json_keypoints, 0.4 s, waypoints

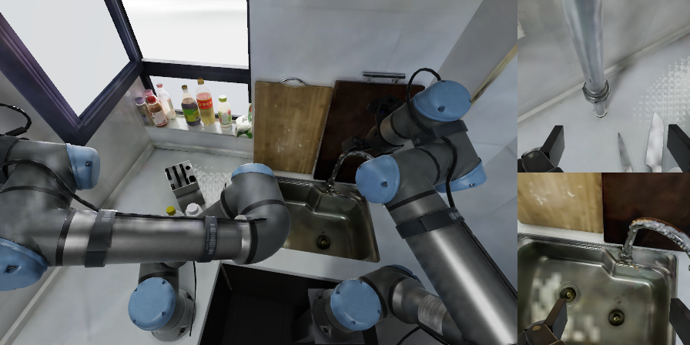R 378 -331 613, 49 2 -87, 0 -100 -2, 87. L 196 526 631, 35 42 -84, 77 -64 0, 88. Camera -113 -9 1079, 66 0 -76, 0 -100 1
{"right": {"points": [319.3, -333.7, 717.2, 377.9, -277.5, 613.9, 378.4, -384.8, 611.5]}, "left": {"points": [154.3, 476.2, 731.6, 237.4, 492.1, 630.9, 154.5, 560.6, 630.8]}}

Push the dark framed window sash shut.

{"left": {"points": [215.6, 465.0, 719.7, 321.5, 459.1, 642.0, 270.4, 553.7, 639.6]}}
